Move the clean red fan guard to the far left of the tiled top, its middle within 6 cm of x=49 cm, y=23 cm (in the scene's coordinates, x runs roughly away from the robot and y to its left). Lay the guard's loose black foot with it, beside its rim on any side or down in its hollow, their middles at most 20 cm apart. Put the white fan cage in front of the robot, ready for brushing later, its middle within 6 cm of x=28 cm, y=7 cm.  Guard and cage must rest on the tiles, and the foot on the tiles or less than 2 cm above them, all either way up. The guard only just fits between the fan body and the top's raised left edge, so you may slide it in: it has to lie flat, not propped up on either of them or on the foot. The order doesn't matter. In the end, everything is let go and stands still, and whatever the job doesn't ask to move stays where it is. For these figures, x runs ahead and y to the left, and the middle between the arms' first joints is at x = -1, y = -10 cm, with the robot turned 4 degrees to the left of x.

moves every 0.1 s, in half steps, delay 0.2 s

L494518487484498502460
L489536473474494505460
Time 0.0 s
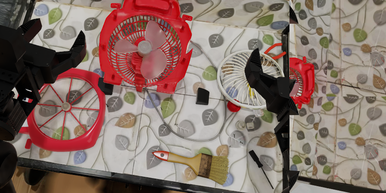C572 R571631322501525597600500499094e565663203 L458636337528529592596500471095e429664221

L492508485482494504461
L492516481474496503475e398466576
L475532475461492507492e359446587
L467542460449490508500e329424585
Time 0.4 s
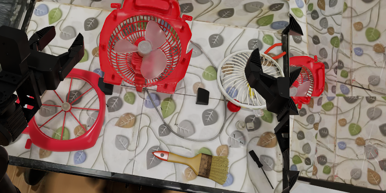C572 R571631322501525597600500499094e565663203 L459641333526540588596498473057e427663226

L453550445437486509500e310402579
L440564433425482511500e303382573
L427580424415478514500e295350568
L418592423410476519500e304328563
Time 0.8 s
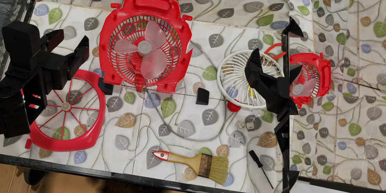C572 R571631322501525597600500499094e565663203 L462644331525548584596498472052e411656233

L417598425410476523500e336324558
L428588436424478523500e385342550
L455560459450486518500
L484544464461494509500
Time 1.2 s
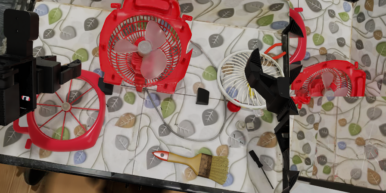C572 R571631322501525597600500499094e565663203 L453656319514583554599494484052e385633244

L482540470463492508500
L483538474463492508500e491434539
L483536476463492508500
L486536480471494507500
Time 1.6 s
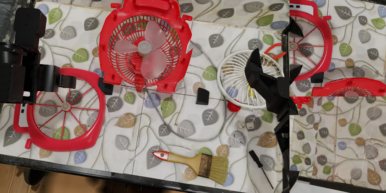C572 R571631322501525597600500499094e565663203 L449666311506596526600497492052e378617251

L490536481481496506500
L496534480486498504500
L498528484488498501500
L499516492492500501500e499482508
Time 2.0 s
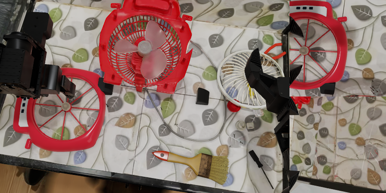C572 R571631322501525597600500499094e565663203 L447673306501600508600500496052e379611256

L499512494e497476508
L496510498498500500500
L497514494
L500514496496498500500
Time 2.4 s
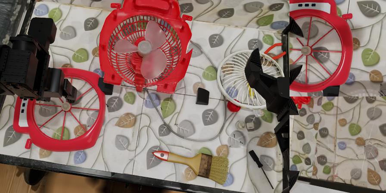C572 R571631322501525597600500499094e565663203 L447677304500600503600500496052e379610257

L499516494
L501518494496500500500e501484510
L501514494e499478510
L494502501
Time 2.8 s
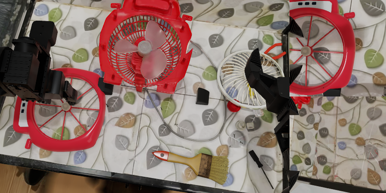C572 R571631322501525597600500499094e565663203 L447680303501600501600499496052e379609257

L496498502
hold
hold
L498520500
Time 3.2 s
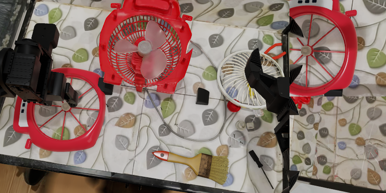C572 R571631322501525597600500499094e565663203 L447681303500600500600500496052e379607258

L500540500
L500534498
L502530496
L502530500
L502530496e505496509
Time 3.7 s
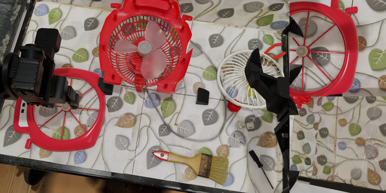C572 R571631322501525597600500499094e565663203 L447686303500600501600500496052e379609259

L502516498498500500460e503492510
L498502502500500502460
L500498504500500500460
L500500500500500500473
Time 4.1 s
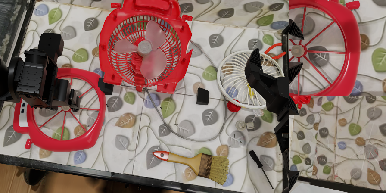C572 R571631322501525597600500499094e565663203 L447690303500600500600500496036e380608259

L500502500500500500473
L500502500500500500474
L500502500500500500475
L500502500500500500475
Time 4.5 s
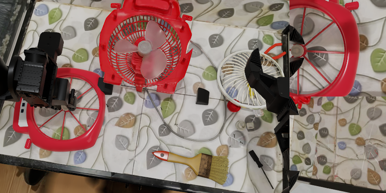C572 R571631322501525597600500499094e565663203 L447690303500600500600500496026e380608259

L500480500
L500458500
L502464504
L503484506
L500496500
hold
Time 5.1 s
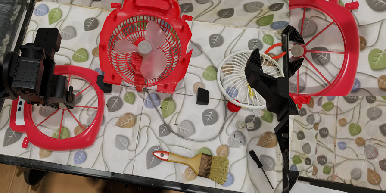C572 R571631322501525597600500499094e565663203 L447685303500600500600500496026e379607259

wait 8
L499500508500518500490
L498500514500534500490
L499500524500538500490
L499502522500538500490
L497502523500538500490
